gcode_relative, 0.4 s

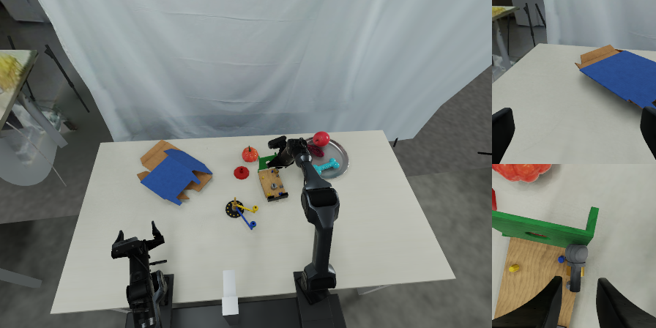R 487 -206 100, 27 12 -95, 40 -92 0, 26. L 170 334 171, 92 30 -25, 31 -95 -2, 100. Camera -149 -11 1054, 56 -4 -83, -3 -100 3

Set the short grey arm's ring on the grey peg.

T1 G91 G1 X0.7 Y0.3 Z-3.7 A0.0 B0.0 C0.0 S25.2
